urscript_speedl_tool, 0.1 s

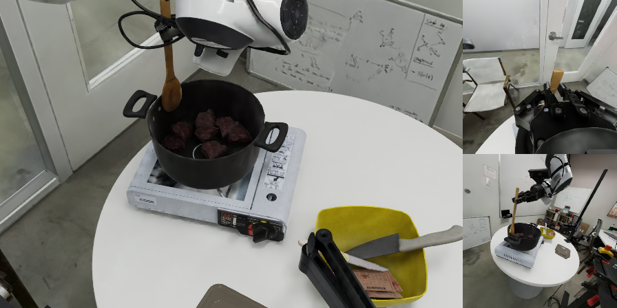R -119 575 847, -61 47 63, 71 -1 70, 23. Camera 941, 0 74 67, 100 0 0

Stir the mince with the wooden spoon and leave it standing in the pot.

speedl(in_tool([-0.056, -0.007, 0.074, 0.00, -0.30, -0.03]), a=5)
rq_move(255)
